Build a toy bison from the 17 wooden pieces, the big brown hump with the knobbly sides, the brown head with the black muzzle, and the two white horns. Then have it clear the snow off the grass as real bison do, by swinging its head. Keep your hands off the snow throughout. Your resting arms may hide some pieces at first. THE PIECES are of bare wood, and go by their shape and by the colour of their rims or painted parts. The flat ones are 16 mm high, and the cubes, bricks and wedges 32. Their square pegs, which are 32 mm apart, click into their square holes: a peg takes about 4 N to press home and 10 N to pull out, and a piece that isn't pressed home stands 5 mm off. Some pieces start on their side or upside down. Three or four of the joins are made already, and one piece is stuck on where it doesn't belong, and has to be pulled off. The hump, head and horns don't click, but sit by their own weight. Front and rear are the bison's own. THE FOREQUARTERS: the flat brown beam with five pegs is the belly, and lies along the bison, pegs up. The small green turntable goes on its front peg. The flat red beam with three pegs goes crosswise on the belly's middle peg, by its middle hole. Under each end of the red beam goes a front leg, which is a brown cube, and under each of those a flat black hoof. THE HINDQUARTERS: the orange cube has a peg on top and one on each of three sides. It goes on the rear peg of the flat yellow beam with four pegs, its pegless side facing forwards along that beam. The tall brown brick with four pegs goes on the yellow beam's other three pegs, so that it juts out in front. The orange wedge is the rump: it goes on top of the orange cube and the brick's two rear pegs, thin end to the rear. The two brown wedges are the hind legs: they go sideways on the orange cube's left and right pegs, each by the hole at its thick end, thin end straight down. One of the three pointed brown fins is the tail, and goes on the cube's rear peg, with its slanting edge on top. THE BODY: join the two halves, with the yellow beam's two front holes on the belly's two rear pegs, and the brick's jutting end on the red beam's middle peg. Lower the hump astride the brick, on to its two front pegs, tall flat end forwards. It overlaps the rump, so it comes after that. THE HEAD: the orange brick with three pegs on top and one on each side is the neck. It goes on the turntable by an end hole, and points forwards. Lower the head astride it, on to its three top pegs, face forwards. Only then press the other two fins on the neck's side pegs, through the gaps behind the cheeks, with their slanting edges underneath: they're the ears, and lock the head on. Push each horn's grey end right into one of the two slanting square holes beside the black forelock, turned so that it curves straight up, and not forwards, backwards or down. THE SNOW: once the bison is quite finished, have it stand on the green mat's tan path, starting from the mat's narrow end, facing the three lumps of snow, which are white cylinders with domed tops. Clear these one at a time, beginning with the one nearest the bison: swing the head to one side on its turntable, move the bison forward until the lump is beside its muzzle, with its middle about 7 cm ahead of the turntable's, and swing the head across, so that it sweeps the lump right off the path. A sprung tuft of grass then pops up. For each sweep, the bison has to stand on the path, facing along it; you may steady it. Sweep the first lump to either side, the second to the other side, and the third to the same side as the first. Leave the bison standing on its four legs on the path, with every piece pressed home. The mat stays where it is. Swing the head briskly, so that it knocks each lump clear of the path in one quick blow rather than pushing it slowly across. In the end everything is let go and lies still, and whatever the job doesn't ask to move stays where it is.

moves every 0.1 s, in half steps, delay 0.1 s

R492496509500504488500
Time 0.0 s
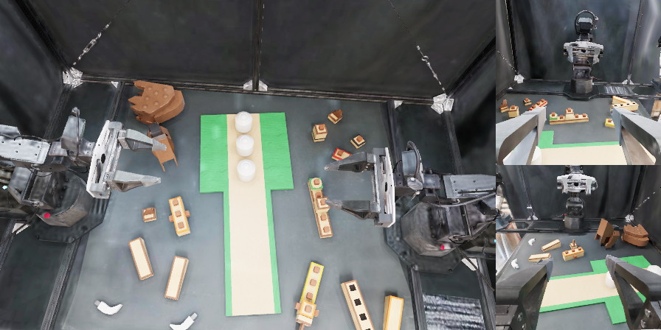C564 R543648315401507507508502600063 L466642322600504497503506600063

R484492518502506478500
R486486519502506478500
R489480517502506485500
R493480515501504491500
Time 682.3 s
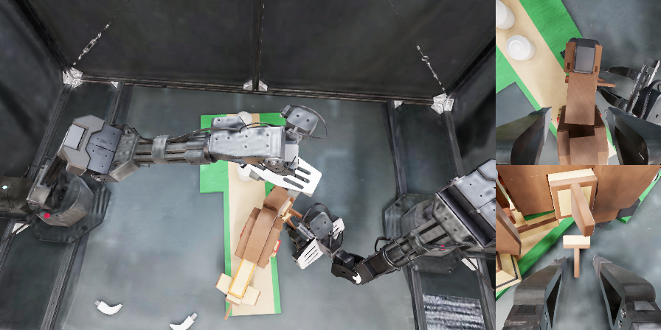C564 R535713314442551564575502566031 L521664321511598514411503546052

R490494496 L500510496
R490494496 L501510494
R490494496 L500510496
R490494496 L500508496
R490494496 L500508496
R490494496 L500512496
R490492496 L500510496
R489492495 L500510496
R490494496 L500510496
R490492496 L500510496
R489492495 L500510496
R490494496 L500508496
R490492496 L502508497
R489492495 L501508498
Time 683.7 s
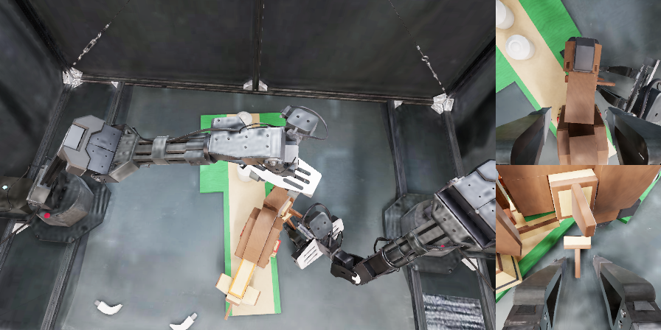C564 R535713314442551564575502566031 L521664320511598514411503546052

R490494496 L501508498
R489492495
R489492495
R489492495 L502506501
R490492496 L502506501
R490492496 L502506501
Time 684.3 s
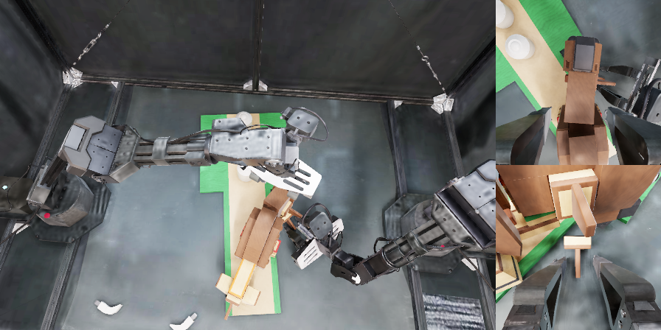C564 R535713314442551564575502566031 L521665320510598514411503546052

R493494496
R494496499
R494494499
R493494496
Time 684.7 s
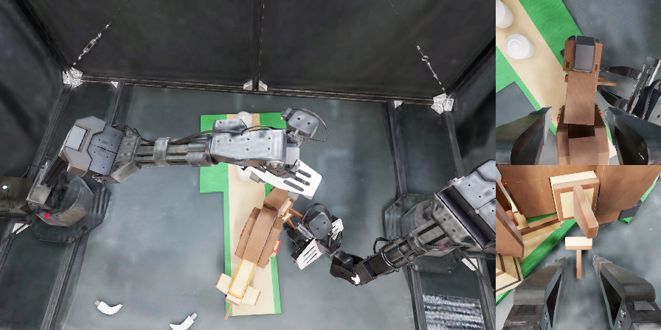C564 R535712314442551564575502566031 L521665320510599514411502546052

R495496497
R493494496
R494494499
R494494499
R493496496
R493496496
R493494496499500502469 L469492500494504506500
R493496496500500500469 L440490498485510512500
R510480480500498500483 L420478504479512511500
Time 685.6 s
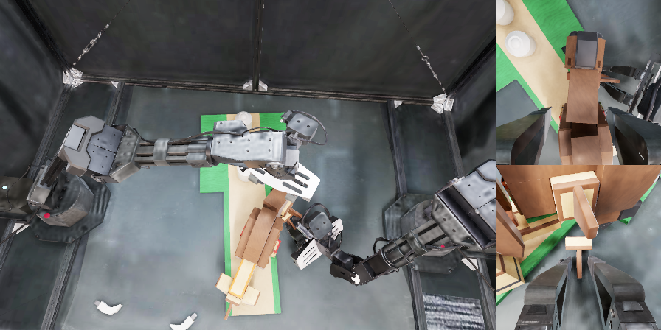C564 R535712314442551564575503566018 L520667319508599513412501547052

R526464462 L414470510476512508500
R536450447 L412472516475512510500
R544450445 L412474516475512510500
R555454461505492489496 L412476516471514508500
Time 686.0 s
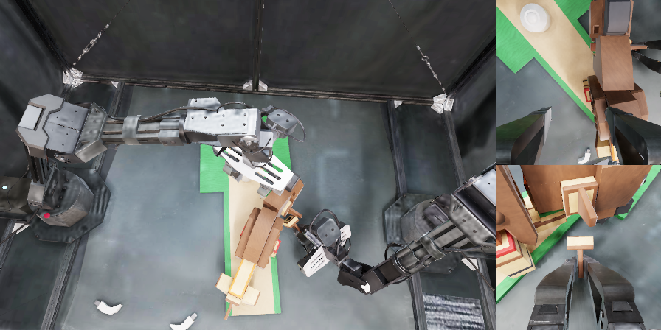C564 R539707308442551564575503566005 L504664319499600497418501557052

R563460475509484478496 L412476516469514509500
R567456487506480471496 L413476519465514507500
R565450494502480471496 L414476521462514504500
R558440505493484474496 L420474526458514502500
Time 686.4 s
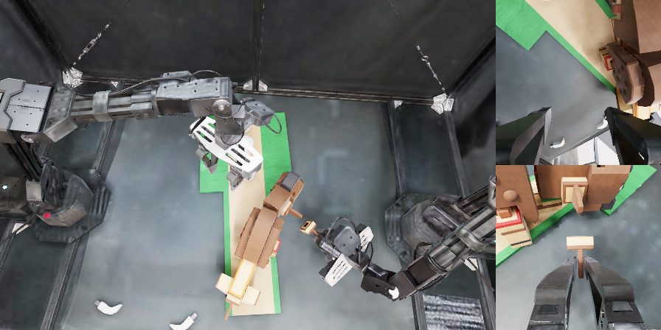C564 R549699304444556561568489573005 L490661321493597479424509565052

R551436513485488479496 L424474528457512501500
R537434523477494483496 L434476530454510497500
R529434532474500489496 L444476529455510493500
R515454526480502494496 L465484518470506495500
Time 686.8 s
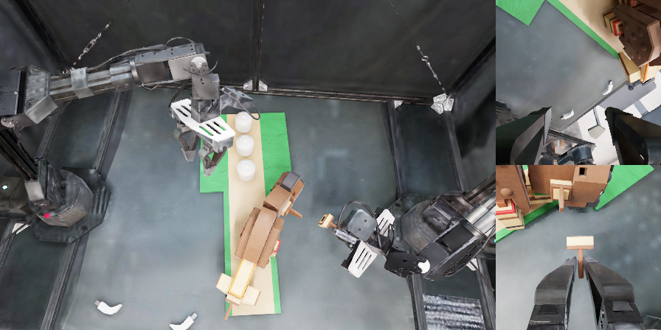C564 R557689306448567552560485579005 L480658325490590459430524568052

R504450524480504497496 L475484517471504494500
R497438527480504497496 L479484518464506489500
R492444524484504499496 L481486519470504491500
R488440528486506500496 L488488528470500491500
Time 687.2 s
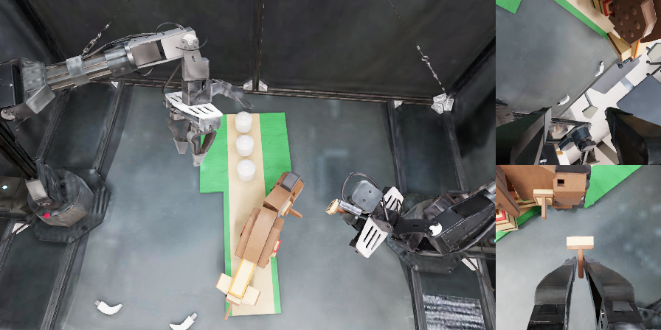C564 R560680313454577544561491579005 L475655329493580441436542565052

R484434533485504498496 L493488526466502486500
R482440533487504499496 L498494522470502488500
R477440537488504500496 L504498531470500488500
R473434540490502501496 L511498531466500486500
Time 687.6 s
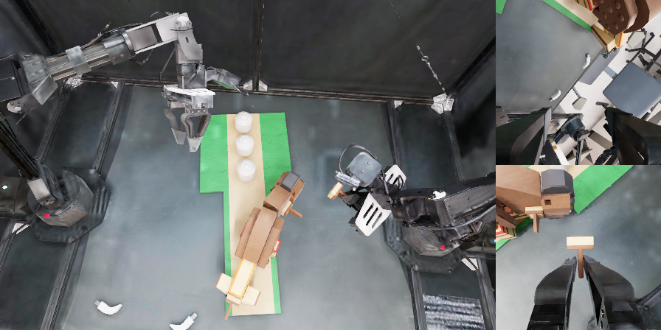C564 R560673318458581540563495577005 L474652333497572430441555559052

R472440537492502502496 L514498527468498487500
R467442541493500500496 L520496532470498484500
R461440544493494500496 L528494534469496478500
R463446541494496501496 L528496531472496480500
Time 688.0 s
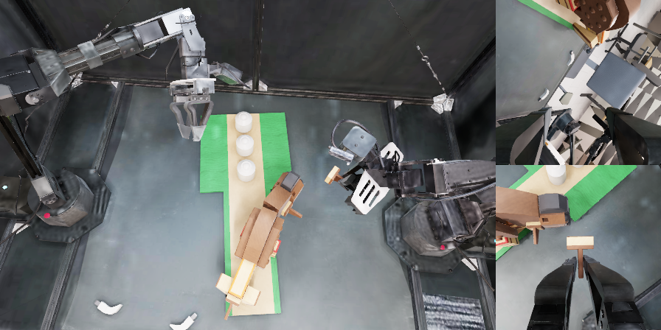C564 R556663325460585535562497578005 L477652338503558418447570548052

R458446545494492501496 L536496537473494476500
R451444545494486501496 L545498542469494471500
R461456537496492502496 L535496534476494478500
R456460536498488503496 L543498536475490475500
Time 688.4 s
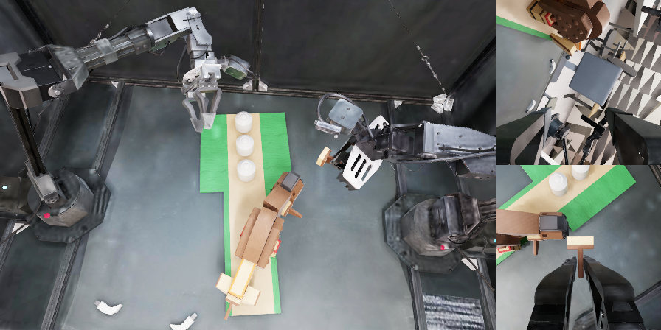C564 R550656333461587530558498582005 L483653343512544411457583535052

R446458537499478502496 L554500541472490469500
R436458550498474503496 L567506547470486465500
R432460552498470503496 L573508550472484466500
R428470547499466506496 L575510547473482467500
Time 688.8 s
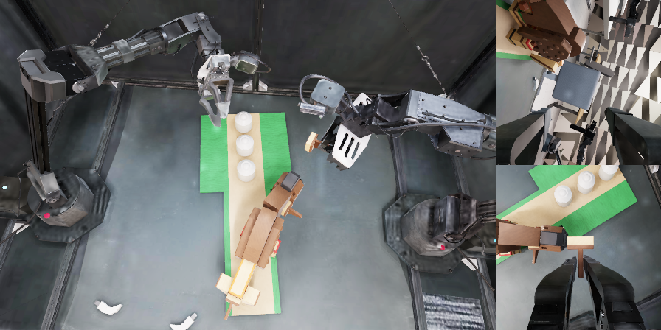C564 R542652340459588522545499589005 L494654349523528407470593520052

R425476541499462506496 L571510544478482467500
R445480527499476506496 L548504532484488476500
R452484520500478507496 L541502528487488480500
R454490514500476507496 L540502527488488481500
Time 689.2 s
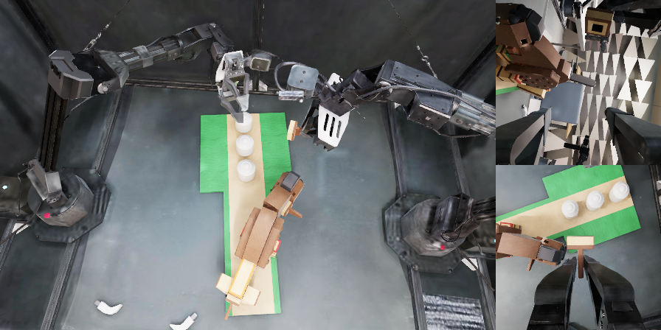C564 R533650346456589512527500596005 L505657354533514407483598508052

R454492514500476507496 L539504524488488481500
R460490515500484507496 L532500520490490482500
R469494511500488507496 L525498509492494486500
R476496508500492507496 L520498498495496490500
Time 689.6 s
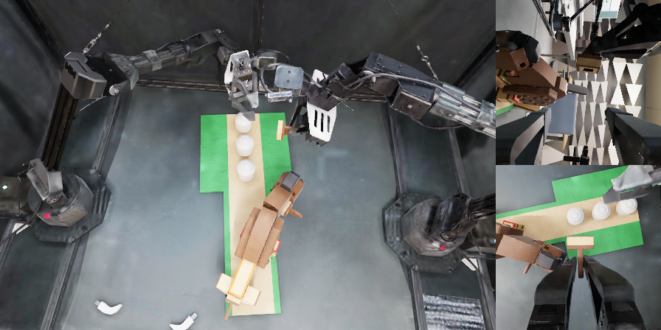C564 R527652348454589506514501599005 L511659358539506408491600503052

R480498506502494508496 L516496493495496492500
R480496506502494508496 L516498486495498492500
R482500506502494508496 L514498485495498492500
R485506505500494504496 L514500485496498495500
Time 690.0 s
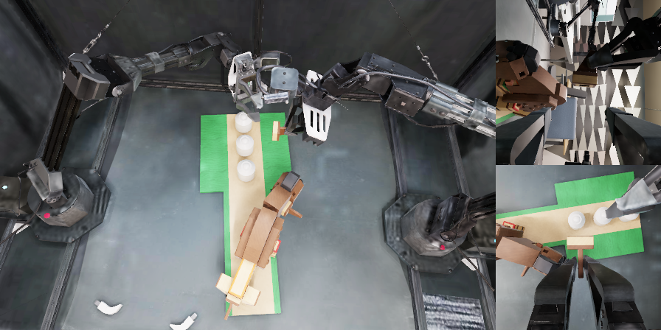C564 R525653348453588504510501599005 L514659357541505409493600502052

R487506506500496504496 L513502487496498495500
R488504504 L508500491495500497500
R491498504 L504498493495500497500
R492494502 L500496496495500497500
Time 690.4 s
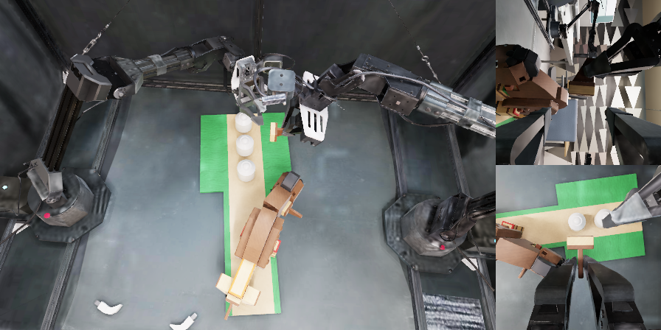C564 R524655349452588502508502600005 L516660356541505409494600503052

R492494502 L502494497495500497500
R494494501 L500492496495500497500
R496494502 L500492496495500497500
R496494502 L500492496495500497500
R497496501 L500494496495500497500
R497496501 L500494496495500497500
R496494500 L500494496495500497500
R497494501 L500494496
R496494502 L500492496
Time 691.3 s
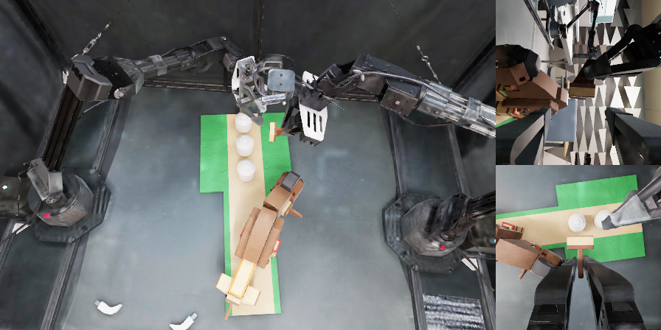C564 R523655349452588502508502600005 L516660356542504409495600502052

R496494500 L499496497
R496494500
R496496500
R496494500
R496496502
R497494501
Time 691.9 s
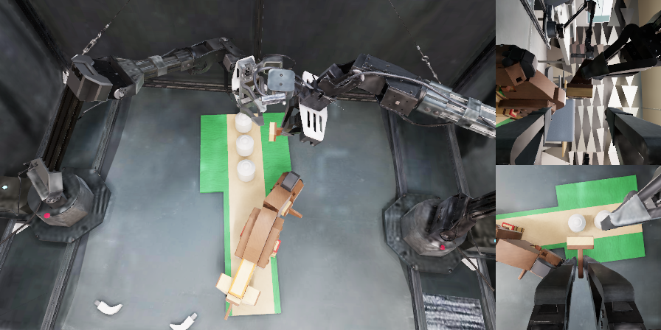C564 R523655349452587502508502600005 L516660355541502409496600501052

R497496501
R499496502
R497496501 L505502492
R497496501 L512506481499500497500
R499496502 L516506475
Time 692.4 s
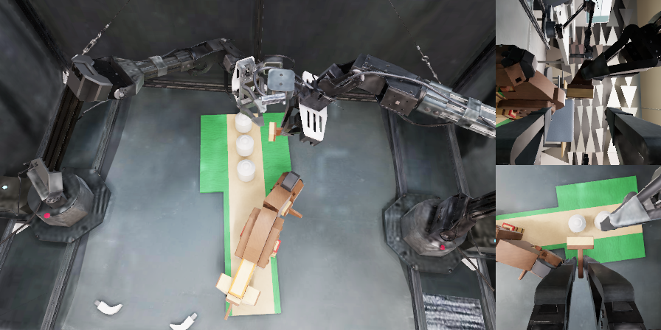C564 R523655349451587502508502600005 L516660355542502409496600500052

R497496501 L517508473500500496500
L515506472
R499496502 L513502475
L510498480
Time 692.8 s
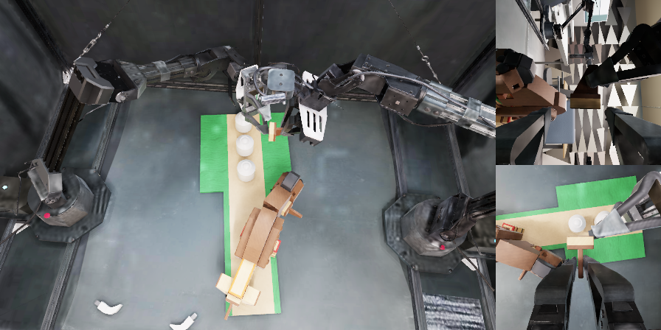C564 R523655349451587502508502600005 L519661350541501409498600500052

L507494488
R499496502 L505492489
R499496502 L506492487
R499496502 L506492483
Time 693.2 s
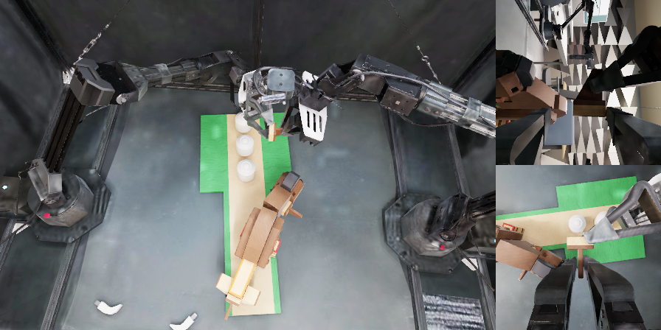C564 R523655349451587502508502600005 L520662348542500409498600499052

R499496502 L508490479
R499496502 L507492478
L503492483
L501492487
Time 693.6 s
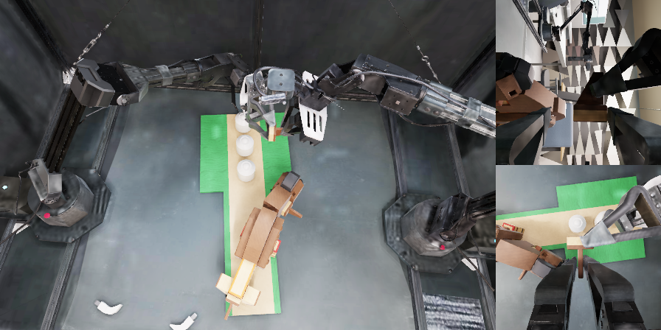C564 R523655349451587502508502600005 L521662347542499409498600498053

L501492487
L501492487
L500492488
L499492490
L498492499
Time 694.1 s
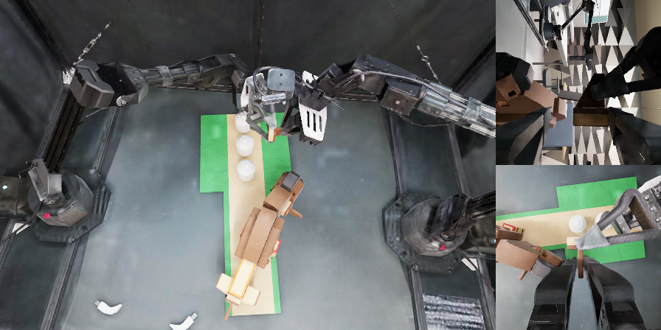C564 R523655349451587502508502600005 L522662345542501409498600500053

L497494505
L497494505
L497494505
L499494506
L499494506
L499494506
L499492506
L499494506
L499494506
L497494508
L497492508
L497492508
L497492508
L497494508
L497494508
L497494508
L497496508
L499496509
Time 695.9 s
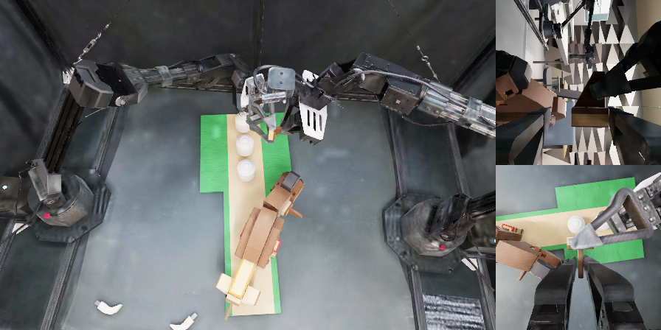C564 R523655349451587503508502600005 L521661344541501409498600500053

L499496506
L500498507
L500498507
L500498507
L500498507
L500498507
L500498507
L500498504
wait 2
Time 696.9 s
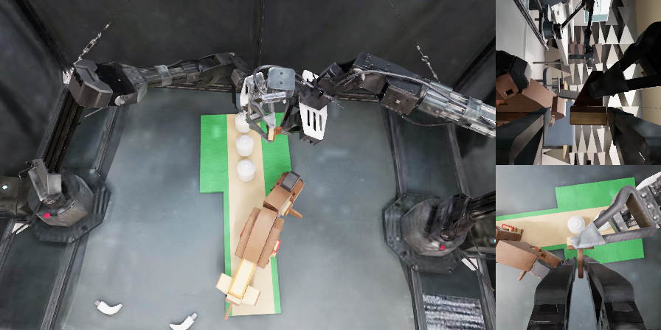C564 R523655349451587503508502600005 L521661345541501409498600500053

hold
hold
L500498500500500500460
L500498500500500500460
L500504500501500503462
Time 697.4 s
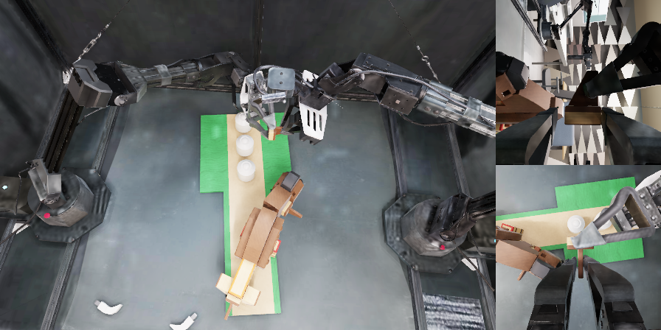C564 R523655349451587503508501600005 L521660345542500409499600500039

L500514500501500503471
L500514500501500503471
L500514500501500503471
L500514500
L500514500
L500514500
L500514500
L498514499
L498512499
L500512500
L500510500
L500510500
L500510500
L500510500
L500510500
L500510500
L500510500
L500510500
L500510500
L500510500
R500498500500500500518 L500506500
R500498500500500500518 L500504500
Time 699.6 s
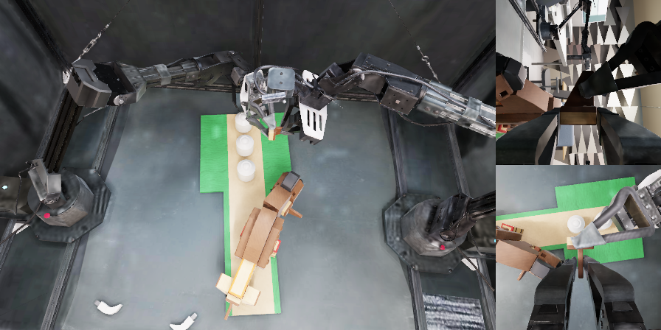C564 R523655349451587502508502600007 L521659345542500409499600500030

R502500501501500510513 L503496499499500487490
R503500502503498518500 L504484500494500472490
R505502503504500524500 L503484499493500465490
R504506505501502524500 L503486499492500464490
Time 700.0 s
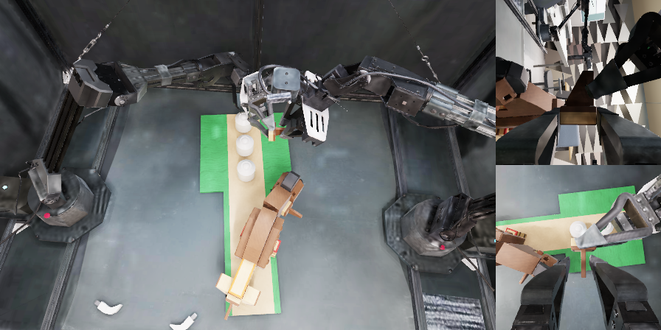C564 R522654348444583502506502600022 L521659345541498409508600502030

R504506505501502524500 L504486498492500464490
R502506504501502524500 L504486498493502465490
R502506504500502526500 L502486497493502465490
R501506503502502527500 L505482496493502462490
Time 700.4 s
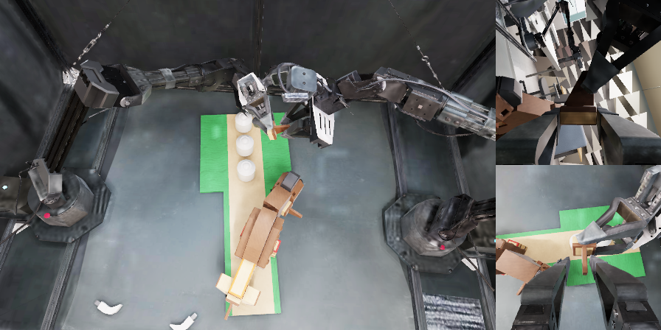C564 R523653348431572503506502600022 L522659346540488409527596500030

R502508504499502516500 L506484494495502474490
R502512504499502506500 L505484492495502485490
R503514502 L504484490496502491490
R503514502 L504486490497502493490
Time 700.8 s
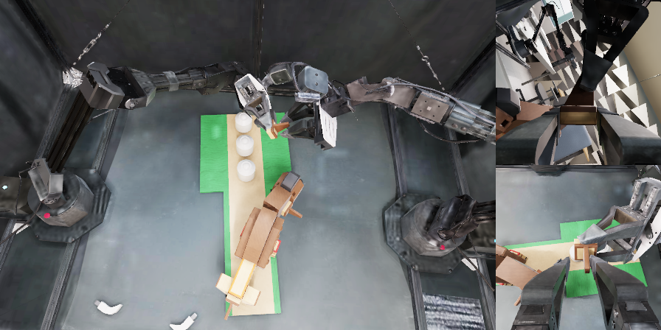C564 R522652349423564504506502600022 L522658346539483409538592499030

R503514502 L504488490496502495490
R502514504 L504488493496502495490
R503514502 L504488493496502495490
R503514502 L503488492496502495490
R503514502 L504488493
R503514502 L504488493
R503514502 L505490492
R503514502 L505488492
R502516504 L505488492
R500518507 L505488492
R498520511 L505488492
R495524516500500496500 L503490492
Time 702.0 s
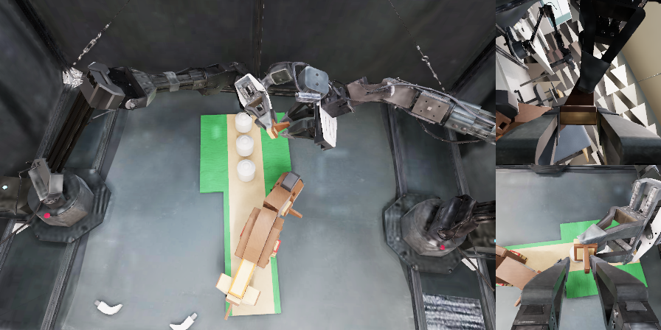C564 R522652349423563504506502600022 L522657346538481410539592498030

R495528516 L500494496
R497524512
R497518508
R499516506
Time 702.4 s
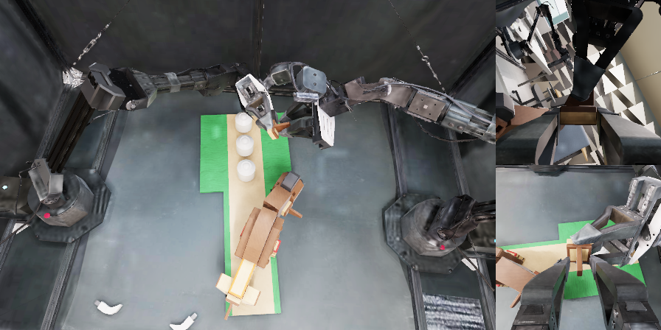C564 R522653350423563504506501600022 L522656345537480409540592497030

R499518506
R499516506
R499516506
R499516506
R499516506
R499516506
R499518506
R499516506
R500510504
R500508504
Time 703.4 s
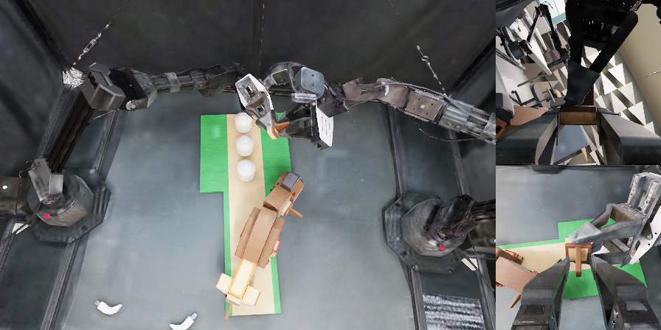C564 R522654350423564504506502600022 L522656345537480409540591496030

R501504503
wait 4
R502498497
R504492493
R504494493
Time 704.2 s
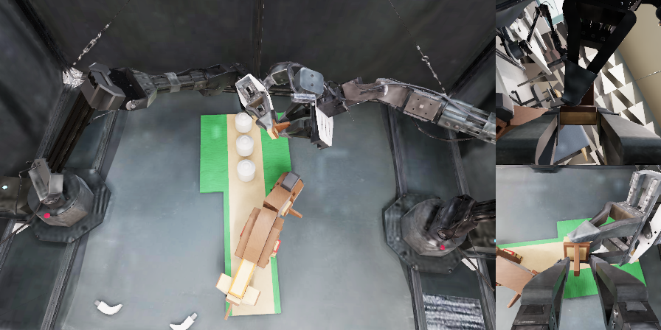C564 R522655351424565504506501600022 L522656345537480409540591496030

R503492492
R501490494
R500490493
R501492494
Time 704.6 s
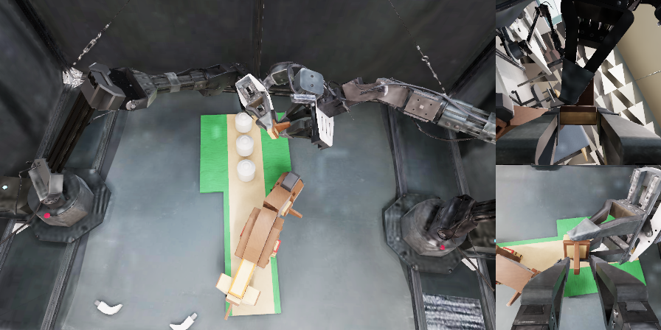C564 R522655351424565504506501600022 L522656345537480409540591496030

R501492494
R500490496
R500490496
R501492494
R500492493
R500490493
R501492494
R500490496
R500490496
R500492493
R500490493
R500490493
R500490496
R500490496
R500492496
R500492496
R500494496
R500494496
R500494496
R500494496
R500496496
R500496496
R500498496
R499496497
R499496497
R500498496
R499496497
R499496497
R500498496
R500498496
R499496497
R499498497
R499496497
R500498496
R499496497
R499498497500500500478
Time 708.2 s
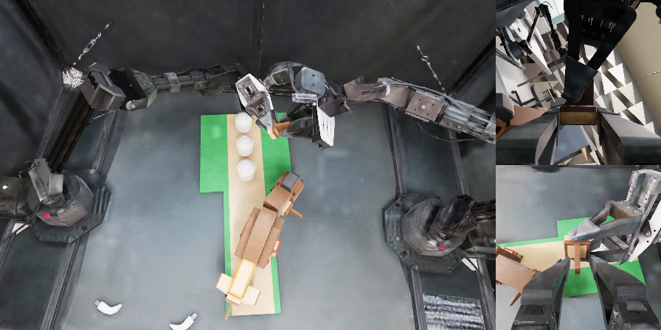C564 R522654351424565504506501600022 L522656345537480409540591496030

R499498497500498500478
R500496500500500500491
hold
hold
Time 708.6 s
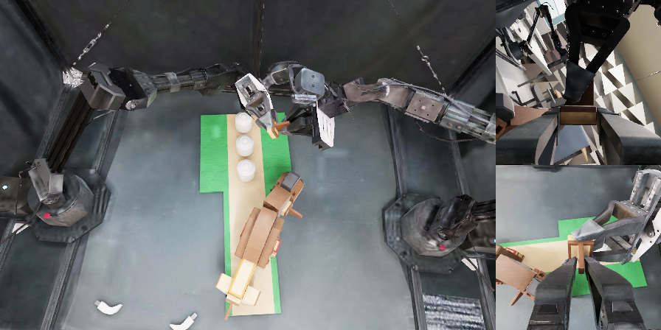C564 R522654350424565503506502600005 L522656345538480410540591496030

hold
hold
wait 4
L500502500502500501520
L500500500502500501520
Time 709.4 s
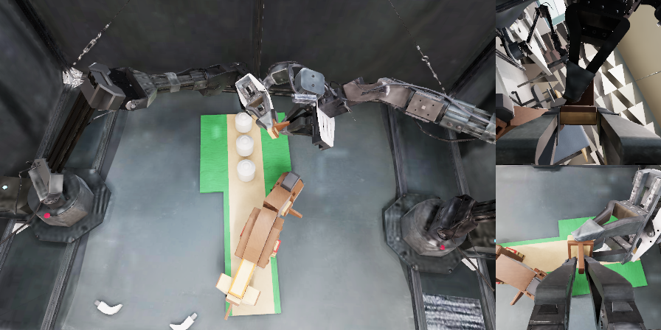C564 R522654350424565503506502600005 L522656345538480410540591496030

L500502500500500500517
hold
L500498507
L499498509
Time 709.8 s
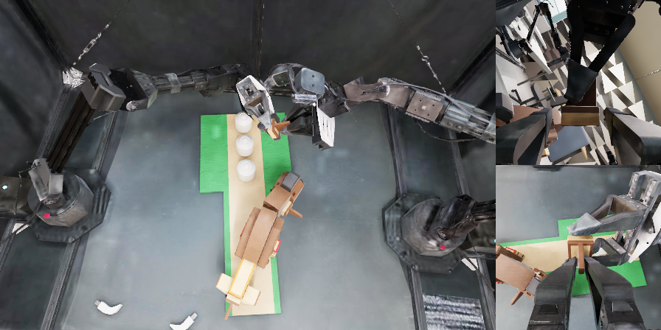C564 R522654350424565504506501600005 L522656344537480409540592496049

L499498509
L489504533
L478512557
L470518578
L465520594
R501510498498488503496 L459516592503492502500
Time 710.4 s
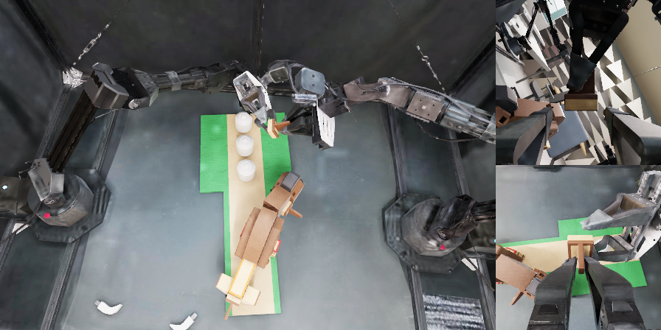C564 R522654350424565504506502600005 L520657348535480408541591495050

R503518499497476505496 L455514583507492504500
R508534503491468506496 L446506553514486516500
R511544502487466506496 L437496529522482525500
R510550499483464504496 L435482506527478529500
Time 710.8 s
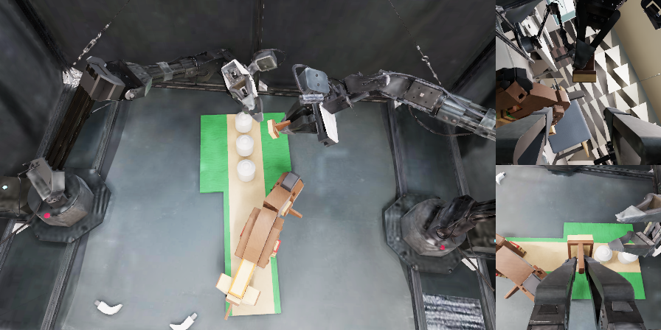C564 R522654350421562494492500600005 L513662360539484409536593499050

R512554496483460504496 L437476496530476528500
R512550496484458507496 L445482487530476528500
R511544497486460508496 L451484481530476528500
R510544499487460509496 L459490475529476530505
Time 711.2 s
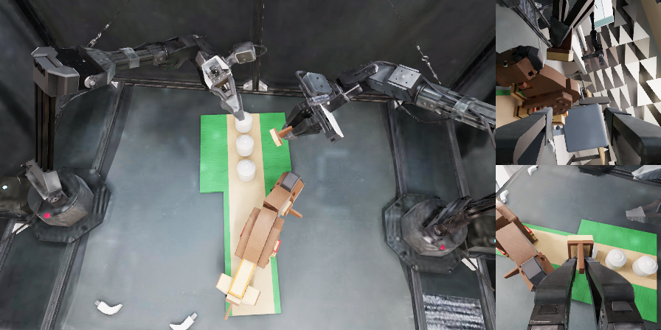C564 R524663350424557468465505594005 L502660358551510414516596521050

R511544497487458509496 L464492471530476531505
R513546499486458508496 L473494464528476531500
R514544500486458508496 L480498452528478531500
R514544497487458509496 L489500446529478530500
